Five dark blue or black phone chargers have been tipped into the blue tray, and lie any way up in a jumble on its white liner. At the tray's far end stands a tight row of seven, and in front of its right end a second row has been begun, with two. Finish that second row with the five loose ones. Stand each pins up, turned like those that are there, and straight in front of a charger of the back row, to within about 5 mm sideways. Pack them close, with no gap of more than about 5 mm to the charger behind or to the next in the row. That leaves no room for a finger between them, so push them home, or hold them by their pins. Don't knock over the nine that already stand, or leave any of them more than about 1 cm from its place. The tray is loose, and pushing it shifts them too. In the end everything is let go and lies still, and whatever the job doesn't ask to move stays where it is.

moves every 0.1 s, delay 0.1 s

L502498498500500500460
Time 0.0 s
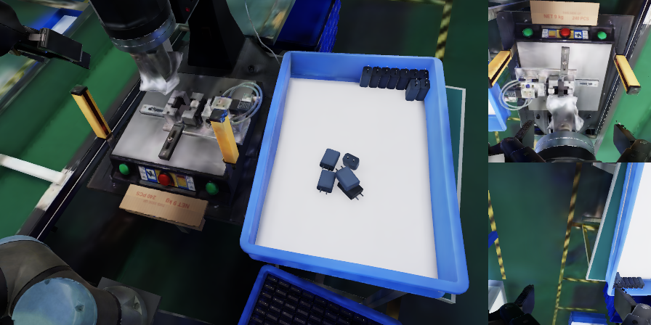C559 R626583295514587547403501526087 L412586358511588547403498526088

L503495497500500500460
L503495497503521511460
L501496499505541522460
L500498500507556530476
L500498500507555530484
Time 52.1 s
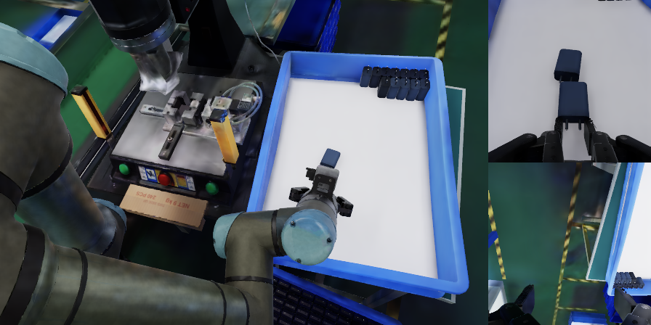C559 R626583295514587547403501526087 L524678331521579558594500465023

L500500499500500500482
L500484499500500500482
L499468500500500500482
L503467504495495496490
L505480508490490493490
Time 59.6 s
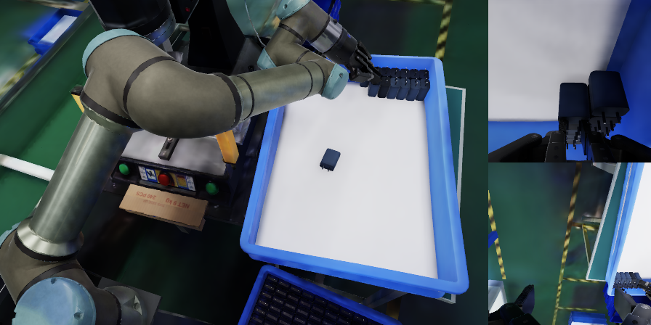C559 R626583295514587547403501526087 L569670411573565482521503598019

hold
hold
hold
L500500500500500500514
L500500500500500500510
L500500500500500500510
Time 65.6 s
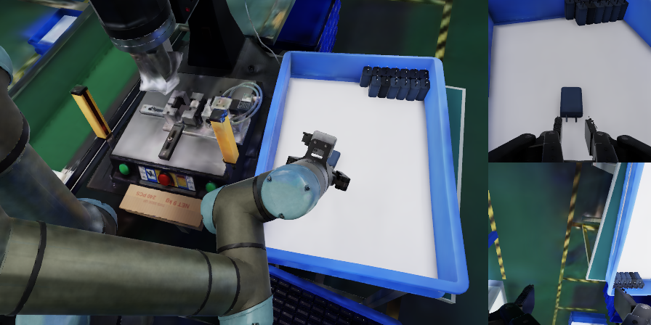C559 R626583295514587547403501526087 L524666341529579554588500453029

L502514506
L503512504
L503510504
L503509504
L503508504
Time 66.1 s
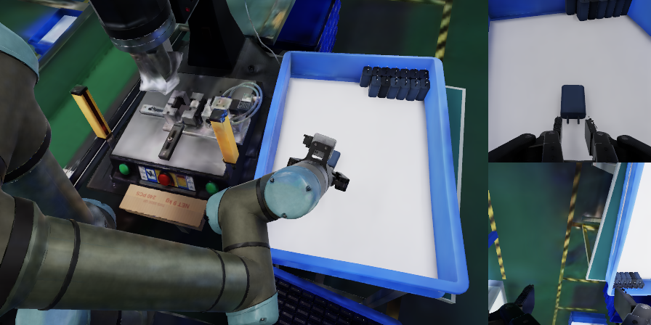C559 R626583295514587547403501526087 L525671344529579554588500453029

L503508503
L503507503
L502505502
L502504502
L502504501
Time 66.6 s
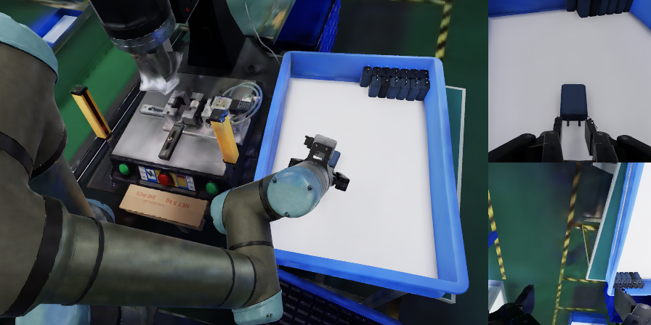C559 R626583295514587547403501526087 L525674345529579554588500453029

L502505502
L502504501
L502504502
L502503501
L501503501
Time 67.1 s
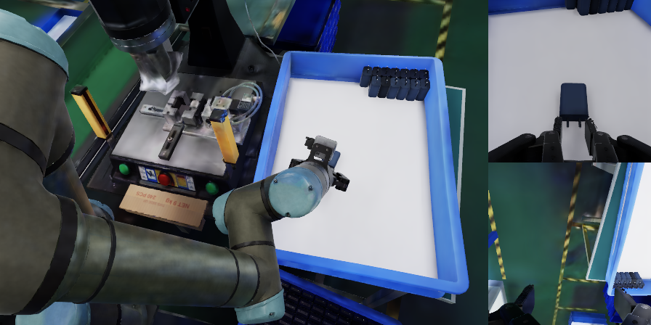C559 R626583295514587547403501526087 L526676346529579554588500453029

L501503501
L501503501
L501503501
L502502501
L502502501
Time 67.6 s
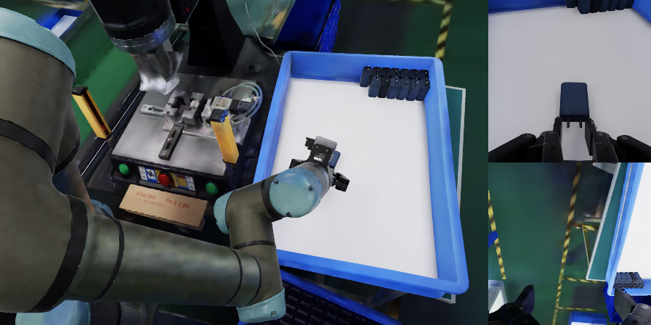C559 R626583295514587547403501526087 L526677346529579554588500453029

L502502501
L501503501
L501503501
L501503501
L501502501
